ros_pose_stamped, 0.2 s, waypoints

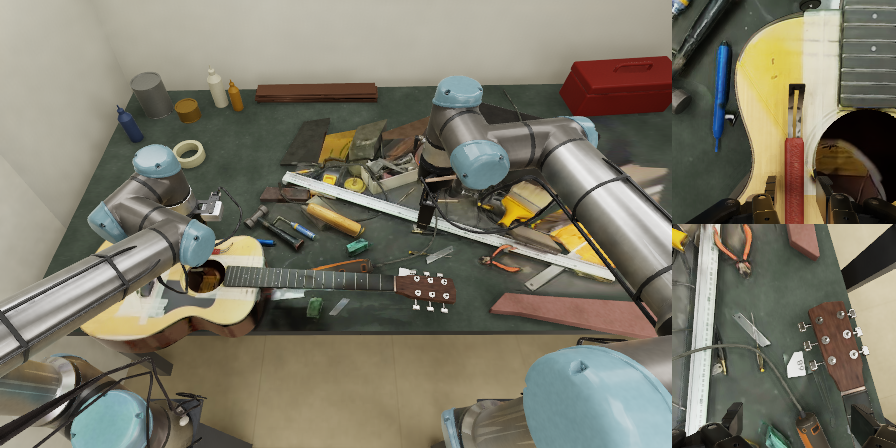R 430 -201 247, -8 3 -100, -95 31 9, 88. L 412 348 133, -3 3 -100, -100 1 3, 36. Camera -81 -16 954, 56 2 -83, 0 -100 -2
right_pose: {position: {x: 0.4296, y: -0.2011, z: 0.2470}, orientation: {x: 0.588, y: -0.807, z: -0.035, w: 0.025}}
right_gripper: {position: 0.0876}
left_pose: {position: {x: 0.4115, y: 0.3478, z: 0.1329}, orientation: {x: -0.702, y: 0.712, z: 0.022, w: 0.002}}
left_gripper: {position: 0.0363}

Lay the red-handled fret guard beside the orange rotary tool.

right_pose: {position: {x: 0.4299, y: -0.2000, z: 0.2474}, orientation: {x: 0.587, y: -0.808, z: -0.037, w: 0.027}}
left_pose: {position: {x: 0.4116, y: 0.3488, z: 0.1184}, orientation: {x: -0.700, y: 0.713, z: 0.021, w: 0.001}}
left_gripper: {position: 0.0365}
